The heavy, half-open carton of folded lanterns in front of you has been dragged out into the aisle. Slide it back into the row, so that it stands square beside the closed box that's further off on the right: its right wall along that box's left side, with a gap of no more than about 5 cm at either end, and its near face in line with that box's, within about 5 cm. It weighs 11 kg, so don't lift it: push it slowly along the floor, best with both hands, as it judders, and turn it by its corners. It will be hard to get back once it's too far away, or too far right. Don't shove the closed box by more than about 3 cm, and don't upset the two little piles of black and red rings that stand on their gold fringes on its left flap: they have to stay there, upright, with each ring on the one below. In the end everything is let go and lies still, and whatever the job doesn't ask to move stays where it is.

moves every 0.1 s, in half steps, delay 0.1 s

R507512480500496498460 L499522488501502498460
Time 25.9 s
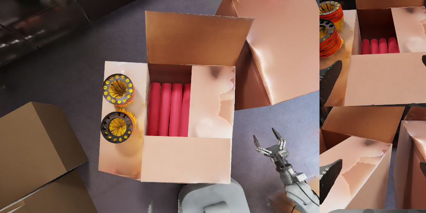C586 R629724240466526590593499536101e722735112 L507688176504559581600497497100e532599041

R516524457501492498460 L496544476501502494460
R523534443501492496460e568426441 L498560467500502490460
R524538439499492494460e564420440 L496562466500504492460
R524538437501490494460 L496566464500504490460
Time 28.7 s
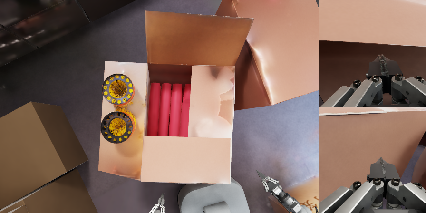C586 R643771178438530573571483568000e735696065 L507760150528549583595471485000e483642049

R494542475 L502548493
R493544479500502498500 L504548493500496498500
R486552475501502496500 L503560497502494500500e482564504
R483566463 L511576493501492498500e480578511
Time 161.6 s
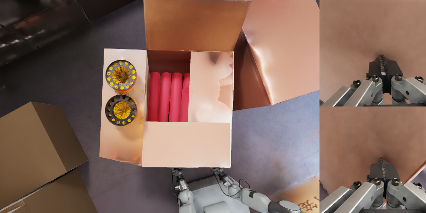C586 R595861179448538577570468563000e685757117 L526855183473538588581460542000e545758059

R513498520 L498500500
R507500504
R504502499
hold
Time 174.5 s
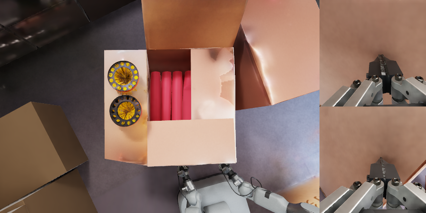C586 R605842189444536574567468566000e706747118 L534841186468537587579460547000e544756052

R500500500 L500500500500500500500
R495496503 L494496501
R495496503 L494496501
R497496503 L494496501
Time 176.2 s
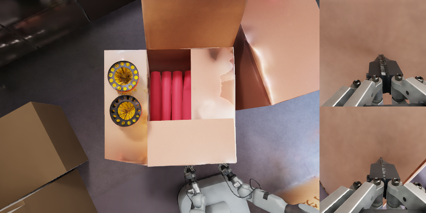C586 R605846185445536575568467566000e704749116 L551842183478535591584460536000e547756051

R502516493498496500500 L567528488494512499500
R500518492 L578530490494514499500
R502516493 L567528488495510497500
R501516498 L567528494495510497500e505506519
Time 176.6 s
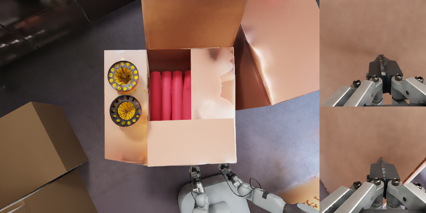C586 R606848185444536574567468567000e702750117 L564845184485536592587460529000e550757054

R501518504 L574530501496514499500e505508528
R503516503 L566524499496514501500
R502510508 L537520499496506499500
R501506514 L518518506
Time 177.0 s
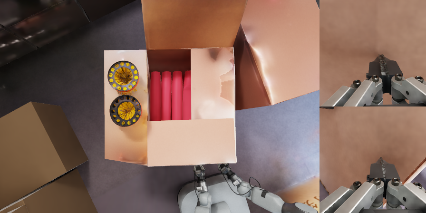C586 R606851186443536574567468567000e701750117 L572847186490536593588460525000e551758057

R502500518 L519508510
R504496516 L520502506
R507496511 L521498511
R508494515 L525492517e489502513
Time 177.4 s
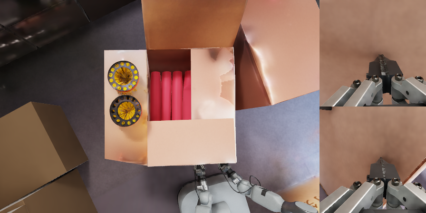C586 R605850189443536573567469568000e701750118 L572847187489537592588460526000e551758059

R514486534504504499500 L526482525502504500500e488502517
R520478551506508501500 L531472534508506498500
R526470568509510502500 L533462544509506496500
R532462583511512502500e503498505 L537450553511508495500
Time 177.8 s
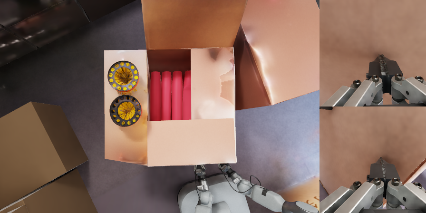C586 R605850189442537573566469568000e701750119 L572847187489538592588461527000e549758059

R536460590513514501500e503498505 L540448556514506497500
R540458597513516503500 L543444560516506496500
R536458592513514503500 L538444557514504497500
R500500500500500500500 L500500500500500500500
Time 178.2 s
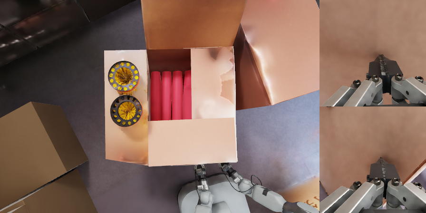C586 R607850190442537573566468568000e702750118 L573847188489538592588461527000e549758059

L500500500
R495496503 L494494499
R495496503 L494494499
R497496503 L496496501
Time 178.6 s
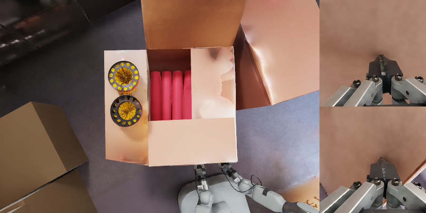C586 R607850190443537573566467568000e702750118 L572846188490538592588461526000e549758059

R497496503 L500500500
R497496503
R499502496499498502500 L515516494
R502506489 L531532491502502500500
R505504497 L532524496
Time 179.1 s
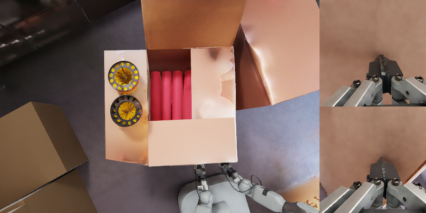C586 R607850190442536573566468568000e702750118 L572846188488534593588460526000e549758059

R507502504 L532516503494506499500
R508498508 L535508508491506498500
R510494514 L536504514493508498500
R514486532502504500500 L539494524499508496500
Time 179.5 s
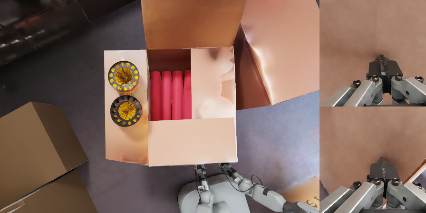C586 R607850190441537572565469569000e702749118 L572846188487536592588461528000e550758060

R520478551506508501500 L542486531505508497500
R526470566511510502500 L547474540507508496500
R532462583513514503500 L548464548509508496500e501506531
R533460589513514503500 L552460553509508496500e502506533
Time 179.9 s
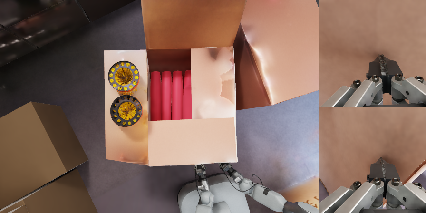C586 R607850190441538572565469570000e703749118 L572846188487536592587460528000e550758060

R537456596513514503500 L555456557512510497500
R539456596513514503500 L555458557511508495500
R500500500500500500500 L500500500500500500500
R500500500 L500500500500500500500
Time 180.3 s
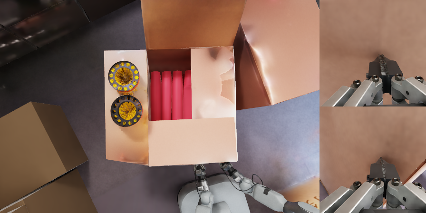C586 R607850191441537572564468570000e703749118 L568843188485534593587459529000e548758059

R497496503 L514506499
R497496503 L506506492
R497496505 L506506492
R497496505 L507506494
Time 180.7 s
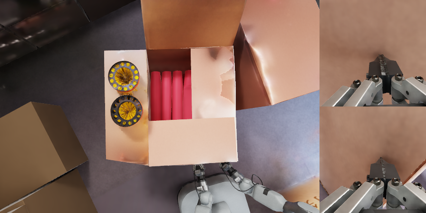C586 R607850191442537572565468569000e702749118 L568842188485533593587459529000e548758059

R497496505 L507508494
R497496505 L507508494
R499496486 L509508477
R499496469 L510508463
R500502465 L528526461494506499500
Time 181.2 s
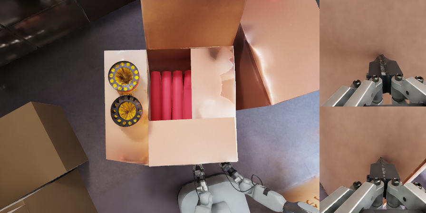C586 R607849190442536573566467568000e703749118 L568842187484533593586459529000e548758058

R503510468 L544544467490510500500
R505510488 L554550485489512498500
R504512499 L555550497489514498500
R502508510 L535532508492508500500
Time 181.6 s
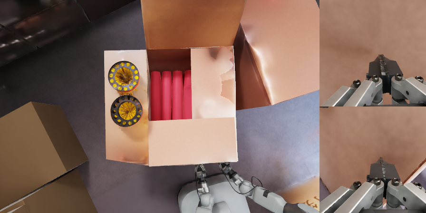C586 R608850187442536573566468568000e703749117 L575848185491537593588460525000e549758059

R500504518 L517520512494504501500
R502500518 L515506511
R505498513 L518500506
R507498511 L519494504
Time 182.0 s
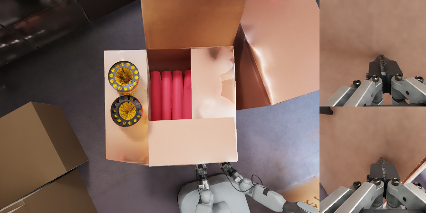C586 R608850191442536573565468569000e702749118 L576848189491538592588461525000e549759062

R508494515 L520494506
R514486532502504500500 L524486513503504497500
R520478551506508501500 L526476523507504496500
R524470568509512502500 L530466530509504496500
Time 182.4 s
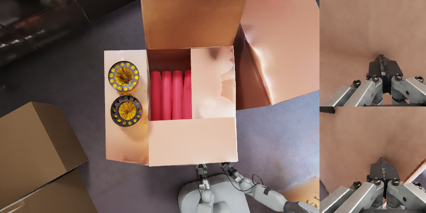C586 R608850191441538572565469570000e703749118 L576848189490539592588461526000e549759062

R530462583511514504500e501498504 L532456540511504495500
R534460591513514503500e501498506 L535452545511504495500
R537456596513516503500 L538448548514506497500
R540456597513514503500 L541450550514504497500
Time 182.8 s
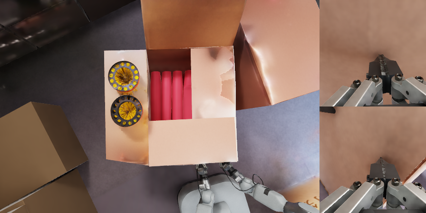C586 R608850191441537572564468569000e703749117 L577848189490539592588460526000e550759062

R537456596511514504500 L540450548514504497500
R530456592511512504500 L531456544512502497500
R500500500500500500500 L500500500500500500500
L500500500
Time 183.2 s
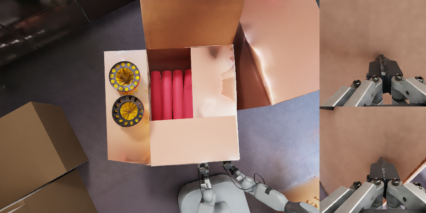C586 R610850193442538572565468569000e704749118 L579847190490538592588459526000e551759063

R495496503 L494496499
R495496503 L494496499
R497496503 L496496499
R497496503
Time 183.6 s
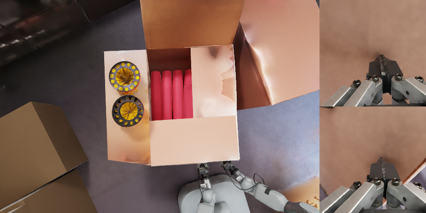C586 R610850193442537573565467569000e704749117 L578846190491538592588459526000e550759062

R497496503
R497496503
R497496503
R497496486 L500500484
R499496469 L502502467
R498502466 L510516463500514500500
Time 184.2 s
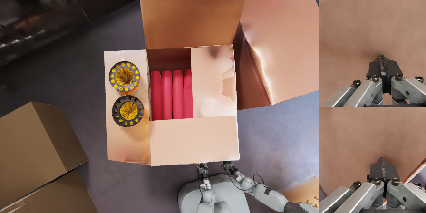C586 R610849192443536574566467568000e704749117 L577844189490536593587459526000e548759061

R503510468496496501500 L519528467498528500500
R503510487 L510534481495532503500
R506512501 L514532497495534503500
R505510511 L511520510499520502500
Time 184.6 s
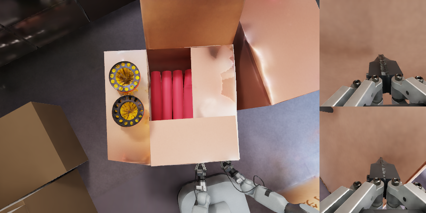C586 R610850189441537572565468569000e704749116 L579848187509536593591460507000e542758061

R500506518 L505516511496506501500
R500500516 L516506508
R503496514 L518498506
R507496511 L520494506
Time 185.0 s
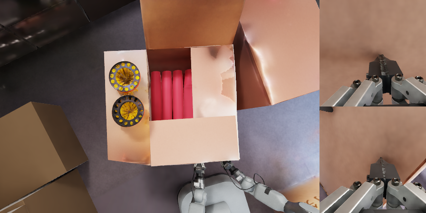C586 R610850193441537572565468569000e703749118 L578848190510537592592461506000e540758063

R508494515 L521488511
R514486532502502501500 L523478519503504497500
R518478549507506502500 L525470527509504496500
R524470564511510502500e500500502 L527460537511504495500
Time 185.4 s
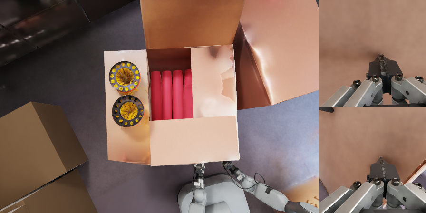C586 R610850193440538570564469571000e704748118 L578848190510538592592461506000e539757063

R529462579513512501500e501498504 L529450544513504495500
R533458587511514504500 L532446548513502495500
R536456592511516504500 L535442553513502495500
R500500500500500500500 L500500500500500500500
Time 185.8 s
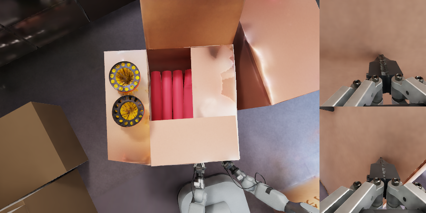C586 R610850193440537570563468571000e704749117 L578848190510538592592461506000e539757063

L500500500
R498500500 L500500498
hold
hold
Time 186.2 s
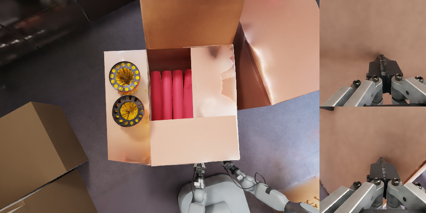C586 R610850193440537571563468570000e704749117 L578848190510538592592461506000e539757063

hold
hold
R500500498 L503506495
R501502496 L507510494
R502504493 L510514491500502500500
